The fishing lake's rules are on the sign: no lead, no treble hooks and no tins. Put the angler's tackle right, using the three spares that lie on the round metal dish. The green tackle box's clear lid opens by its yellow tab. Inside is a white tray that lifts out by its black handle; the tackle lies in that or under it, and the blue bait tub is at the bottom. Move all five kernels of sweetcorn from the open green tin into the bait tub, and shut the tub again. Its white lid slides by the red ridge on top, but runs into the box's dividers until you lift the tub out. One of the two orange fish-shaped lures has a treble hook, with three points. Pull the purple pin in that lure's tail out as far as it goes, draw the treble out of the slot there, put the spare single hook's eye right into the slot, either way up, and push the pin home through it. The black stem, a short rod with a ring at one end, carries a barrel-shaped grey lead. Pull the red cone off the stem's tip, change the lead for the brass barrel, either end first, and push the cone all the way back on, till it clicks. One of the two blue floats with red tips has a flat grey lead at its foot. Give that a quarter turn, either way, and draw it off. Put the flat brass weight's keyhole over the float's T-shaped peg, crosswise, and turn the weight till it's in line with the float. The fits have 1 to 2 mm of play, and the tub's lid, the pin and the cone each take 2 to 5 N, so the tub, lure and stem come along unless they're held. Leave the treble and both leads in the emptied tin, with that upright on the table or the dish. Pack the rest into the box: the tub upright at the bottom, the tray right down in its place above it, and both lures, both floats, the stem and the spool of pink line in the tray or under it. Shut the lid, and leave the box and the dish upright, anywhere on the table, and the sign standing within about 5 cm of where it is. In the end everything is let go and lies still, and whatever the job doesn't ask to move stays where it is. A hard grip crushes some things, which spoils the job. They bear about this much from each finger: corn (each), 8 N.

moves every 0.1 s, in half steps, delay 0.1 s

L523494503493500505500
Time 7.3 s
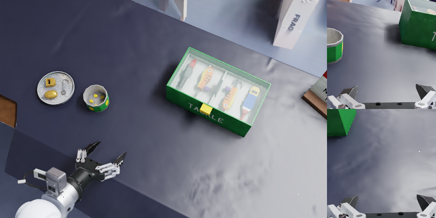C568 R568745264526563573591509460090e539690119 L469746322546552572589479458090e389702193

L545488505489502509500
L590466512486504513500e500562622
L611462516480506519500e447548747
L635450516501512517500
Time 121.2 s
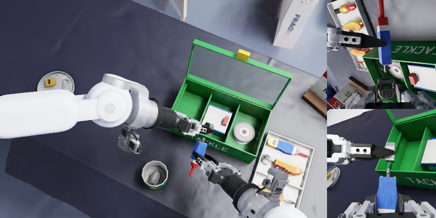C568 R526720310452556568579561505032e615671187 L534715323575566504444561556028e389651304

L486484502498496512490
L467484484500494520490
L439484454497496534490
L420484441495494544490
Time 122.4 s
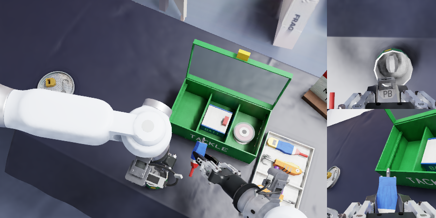C568 R526720310452556567579561505032e615670187 L501736303503600501408503540028e410641315

L491536499501498506490e518496506
L496514495e512488503
hold
hold
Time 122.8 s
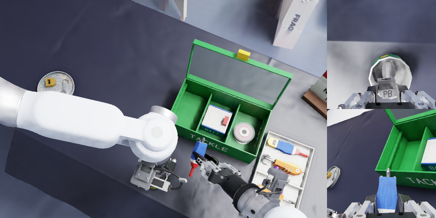C568 R526720310452556567579561505032e615670187 L501739302501600501408501540028e413642316

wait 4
L494516502
L490530502499500503490
L489540500
L496540500e510496504
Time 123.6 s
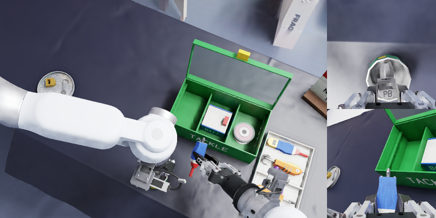C568 R526720310452556568579561505032e615670187 L499744302500600500408500540028e414642316

L498532496e512490503
L497522503
L500514504
L500512500
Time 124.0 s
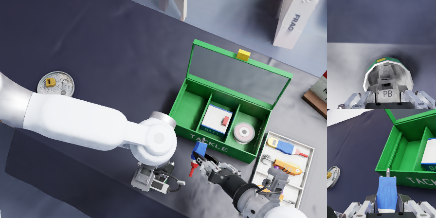C568 R526720310452556568579561505032e615670187 L499748303500600501408500540028e415642317

L499510498498500501514
L498508496498498501506e503494501
L497504499e503492501
hold
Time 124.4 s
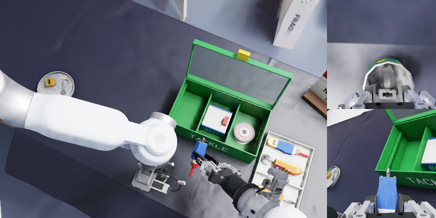C568 R526720310452556567579561505032e615670187 L499749302500600500408500539034e415642317

hold
hold
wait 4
L500480500
L500460500
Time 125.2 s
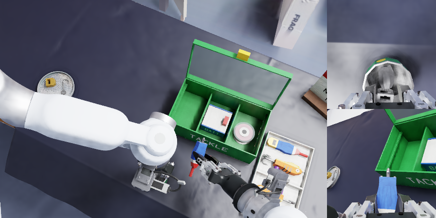C568 R526720310452556568579561505032e615670187 L499747302499600499408500539034e414640316

L501446506501502497500
L496444510501504497500
L473464529500512500500e467464488
L455486543500518500500e452472484
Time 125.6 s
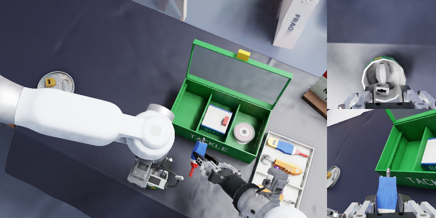C568 R526720310452556568579561505032e615670187 L497739304500600499410501544034e409637315

L426502566502522499500
L414504578502526499500
L405504584500526500500
L407504583500528500500
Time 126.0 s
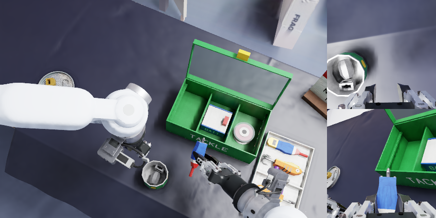C568 R526720310452556568579561505032e615670187 L481739318501600499421501561034e399629310

L405504584500528500500
L387498596502532506500e576292474
L364498608503534507500e561348470
L353498615503534507500e525412472
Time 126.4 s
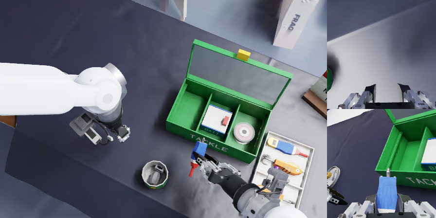C568 R526720310452556568579561505032e615670187 L464741334503600499438503578034e401609305

L356498611502534506504e500460480
L374500602502530506500
L394502593502526504500
L403502589500528500500
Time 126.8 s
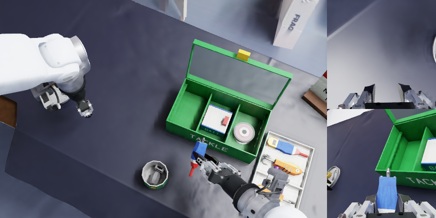C568 R526720310452556568579561505032e615670187 L443741351500600499456501590037e403603303

L399506589500528500500e530500513
L399506589503528501500e529510518
L398504587504528505500
L405504582502526504500
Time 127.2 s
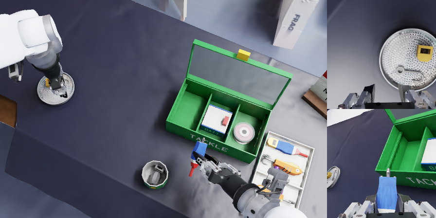C568 R526720310452556568579561505032e615670187 L425742368501600499477501597037e406605306

L425504564501520502500
L441502551503514501500
L471502528500506500500
L488502512
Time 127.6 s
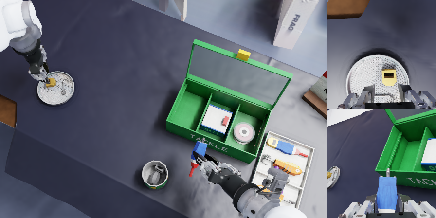C568 R526720310452556568579561505032e615670187 L413743377500600499488501599037e407610308

hold
L507498501
L507498501
L504498500
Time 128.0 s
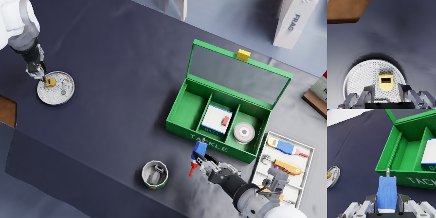C568 R526720310452556568579561505032e615670187 L413743377500600499488501599037e407611309

hold
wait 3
L503518501502498499500
L507536501504496498500
L502548495
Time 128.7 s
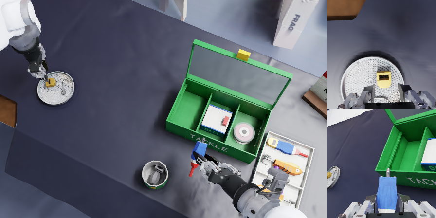C568 R526720310452556568579561505032e615671187 L414747378501600501487499599037e407613310

L499548492
L497536497
L497524499
L498514501
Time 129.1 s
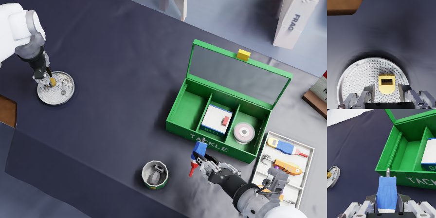C568 R526720310452556568579561505032e615671187 L414753378501600500486500599037e408617311

L498510501
L498506501501500502478
L498504501501500502478
L499502498498500501484
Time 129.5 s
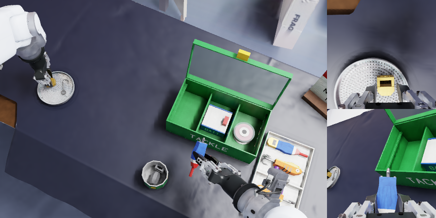C568 R526720310452556568579561505032e615671187 L414754378501600501486499599026e408618311

L499502498498500501490
L497502499500500500490
L497502499500500500490
hold
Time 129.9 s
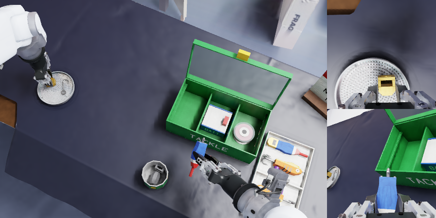C568 R526720310452556568579561505032e615671187 L414754378501600500486500599026e408617311

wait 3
L497482499
L497462499
L508444499499498498490
L518440492498496496490
L552452478496490491490
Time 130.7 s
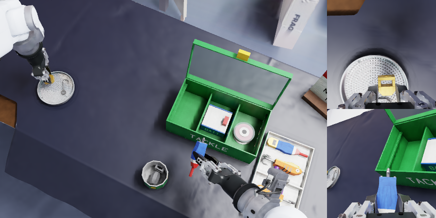C568 R526720310452556568579561505032e615671187 L416745377502600500485501599026e407612309

L578466464494484485490
L604472453491482480490
L612468452491480478490
L617468452491480478490
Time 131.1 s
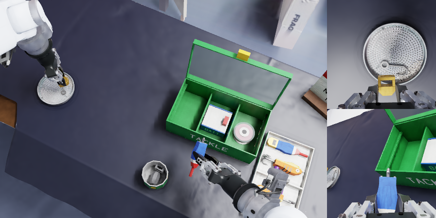C568 R526720310452556568579561505032e615671187 L438738368517598495471510595026e404607306

L617468452491480478490
L616468451491480478490
L616468451491480478490
L617468448491480478490
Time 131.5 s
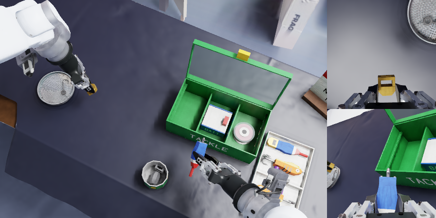C568 R526720310452556568579561505032e615671187 L461732359533594493458521588026e401605303

L617468448491480478490
L614468447491482478490
L614468447491482478490
L614468447491480478490e504492498
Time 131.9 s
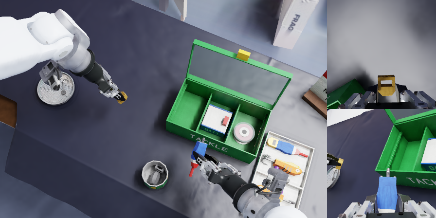C568 R526720310452556568579561505032e615671187 L484726350548587494449534579026e400604303

L616468446491480478490e509490501
L614468447491482480490
L614468445491482478490
L615470442491482478490
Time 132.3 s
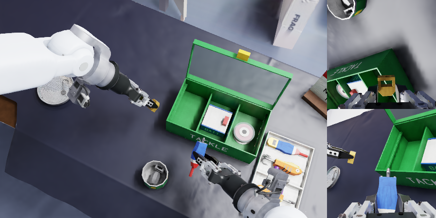C568 R526720310452556568579561505032e615671187 L504720342561580497444545570026e401604303

L614472441491482478490
L613472443491484480490
L606474444491484480490e518528521
L583482449493488483490e510530518
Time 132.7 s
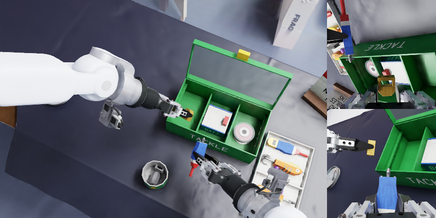C568 R526720310452556568579561505032e615671187 L529714332573569503442558558026e405607306

L559490449493492488490
L524504455495496493490
L501514452
L492514471
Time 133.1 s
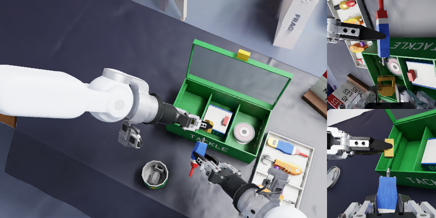C568 R526720310452556568579561505032e615671187 L533715323575566504443562554026e405610308

L495506487
hold
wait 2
L498502501501500497490
L496502500
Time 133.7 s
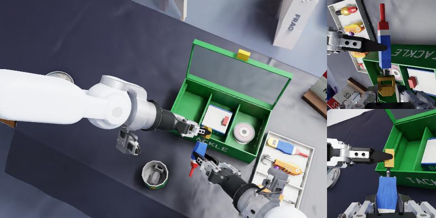C568 R526720310452556568579561505032e615671187 L533715323576565504444562555026e405611308

L497504497
hold
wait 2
L502498499497500497490
L502498499495500493490
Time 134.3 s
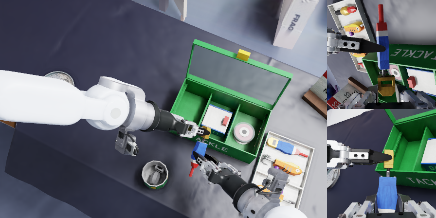C568 R526720310452556568579561505032e615671187 L532715322576564503445563554026e404612308

hold
hold
hold
hold
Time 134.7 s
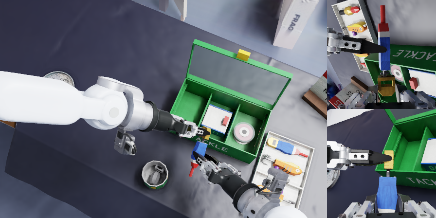C568 R526720310452556568579561505032e615671187 L532716322578563502445565553026e403612308

L501498497501502502490
L499500494
L499500492
L498502490
L496504486
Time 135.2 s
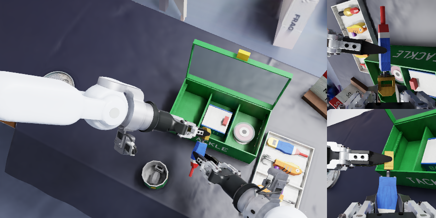C568 R526720310452556567579561505032e615670187 L532716321577564502446564554026e403612308

L495506487
L495508487
L493510483
L493510483
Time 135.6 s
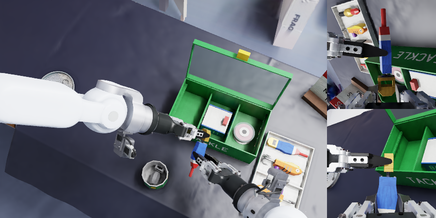C568 R526720310452556567579561505032e615671187 L532716321578563503446564554026e403612307

L494508485
L496508484
L496508484
L496508486
L496508486
L496508486
L496508486
L496508484
L495510483
R502498504 L495510483
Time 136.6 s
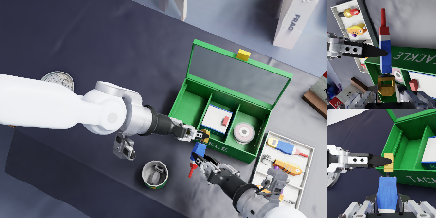C568 R525721310452556567579561505032e615671187 L532716320578563504445564554026e402613307

R502498504 L496508484
R503498503 L496508484
R504498505 L496508484
R504498505 L496508484
R504498505 L496508484
R504498505 L496508484
R504498505 L497508484
R504498505 L497508482
R504498505 L496510480
R504498505 L496510480
R504496505 L497508482
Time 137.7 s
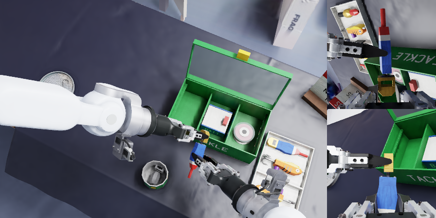C568 R525721310452557567579561505032e615671187 L531716320578563504445564554026e402613307

R505496507 L497508482
R505496507 L497508482
R505496507 L497508482
R505496507 L497508482
R505496507 L497508482
R505496507 L497508482
R505496507 L496510480
R505496507 L495510478
R505496507 L495510478
R505496507 L495510478
R505496507 L495510478
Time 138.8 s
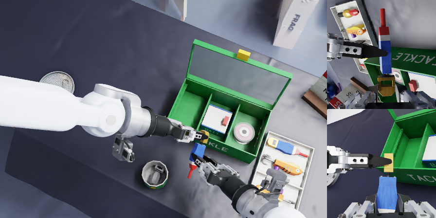C568 R525721309451557566579561505032e615671187 L531717320578563504445564554026e402613307

R507496506 L496510480
R507496506 L496510480
R508496508 L496510480
R508494508 L496510480
R508494508 L496508480
R508496508 L495510478
R508494508 L494512476
R508494508 L494510476
R508494508 L496510476494504502490
R508494508 L497510477494504502490
R508494509 L497510477
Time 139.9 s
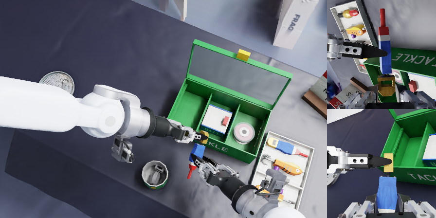C568 R525721309451557566579561505032e615671187 L531717320578563504445564554026e402613307

R508494509 L497510477
R508494509 L497510477
R508494509 L497510477
R508494509 L497510477
R508494509 L500506485
R508494509 L503502492
R508494509 L504498500
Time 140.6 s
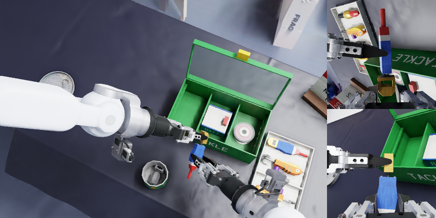C568 R525721309451557566579561505032e615671187 L531717320577564502445564553026e402613307

R508494509 L508494508
R508494508 L508492514
R504496505 L509490516
L505494513
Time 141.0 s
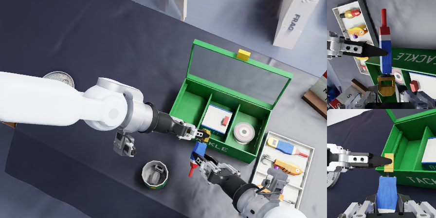C568 R526720311452556568579561505032e615671187 L532716321577564501446565553026e403612308

L502496510
R497502497 L501498506
R497502497 L501498506
R497502497 L501498506
R497502497 L501498506
R497502497 L501498506
R497502497 L500498504
R498502496 L500498504
hold
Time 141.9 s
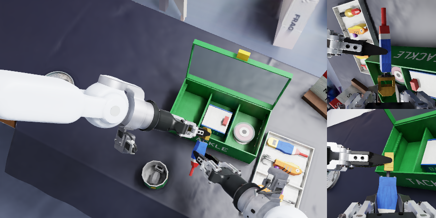C568 R526720311452556568579561505032e615671187 L532715322577564501446565553026e404612308

hold
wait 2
L500500496
L499502492496498502490
L498506490
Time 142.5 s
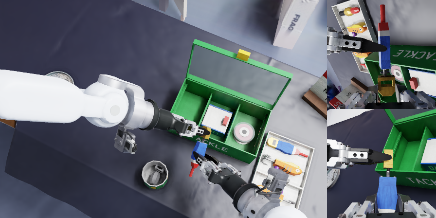C568 R526720310452556568579561505032e615670187 L532716322577564501445565552026e404612308

L497506488
L496506486
L496508484
L495510483
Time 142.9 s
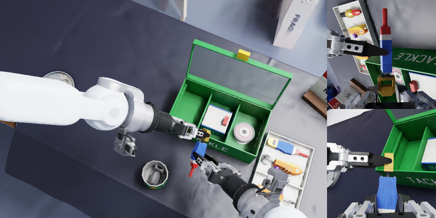C568 R526720310452556567579561505032e615670187 L532716321577564502445565552026e403612308

L494512481
L495510483
R502498504 L496510484
R502498506 L496510484
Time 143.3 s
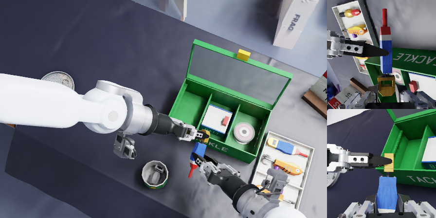C568 R525721310452556567579561505032e615671187 L532716320577564503444565552026e403612307

R503498503 L496508484
R503498503 L496508484
R503498503 L497508484
R503498503 L497510484
R503498503 L497510484
R503498503 L497510482
R503498503 L496510480
R503498503 L496510480
R503498503 L496510480
R504498505 L497510482
R504498505 L497510482
R504498505 L497510482
R504498505 L497510482
R504498505 L497510482
R504498505 L497510482
R504498505 L496512480
R504498505 L494512476
R504498505 L495512478
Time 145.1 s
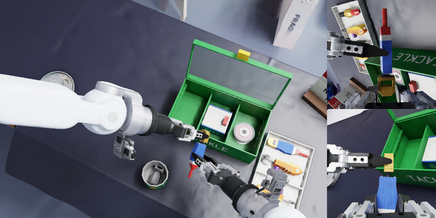C568 R525721310452557567579561505032e615671187 L531716320577564503444565552026e403612307

R504498505 L495512478
R504498505 L495512478
R504498505 L495512478
R505496507 L496512480
R505496507 L496510480
R505496507 L496510480
R505496507 L496510480
R505496507 L500506489
R505496507 L504502498
R505496507 L508496508
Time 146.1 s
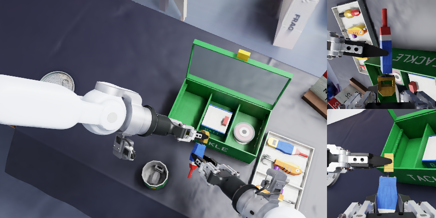C568 R525721310452557567579561505032e615671187 L532716320577564502444565552026e403612307

R505496507 L509492516
R502498504 L505494513
L504496509
L502498506
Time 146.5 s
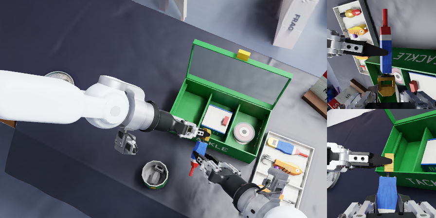C568 R526720311453556568579561505032e615671187 L532716321576565501445565552026e404612308

L502498506
L502498506
L502498504
L502498504
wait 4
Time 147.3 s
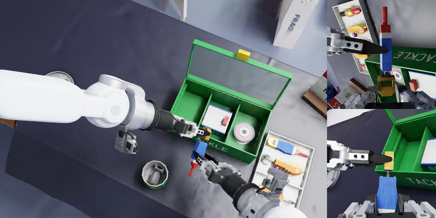C568 R526720311452556568579561505032e615671187 L533716322577564501445565552026e404612308

L497502499502502499490
L496504495504502498490
L493506490
L491510484
L491512484
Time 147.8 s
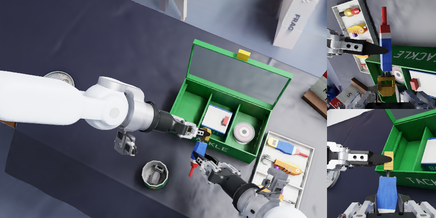C568 R526720311452556568579561505032e615671187 L532716321577564502446564554026e403612308

L491512484
L492510486
R503498503 L495508487
R503498503 L495508489
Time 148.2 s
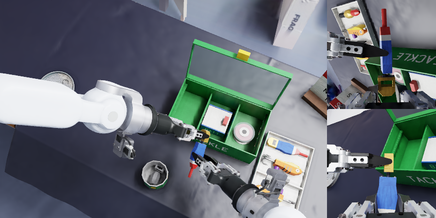C568 R525721310452556567579561505032e615671187 L532716320577563502446564554026e403612307

R503498503 L495508489
R503498503 L495508489
R503498503 L495508489
R503498503 L495508489
R503498503 L496508491
R503498503 L495508487
R503498503 L494510485
R503498503 L495510487
R503498503 L496510486
R504498505 L496510486
